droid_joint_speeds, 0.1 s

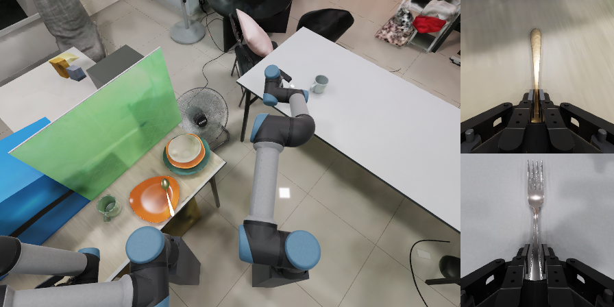R joints -187 -10 38 -137 -106 37, 941 -291 27, 29 -31 -91, -72 -69 0, 16. L joints -79 -39 141 -207 -117 61, -100 636 20, 40 31 -86, 61 -80 0, 5. Camera -143 -17 1229, 49 1 -87, 3 -100 1

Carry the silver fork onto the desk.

[0.00, 0.01, -0.01, 0.00, 0.00, -0.01, 0.99, 0.00, 0.00, 0.00, 0.01, 0.00, 0.00, 0.75]
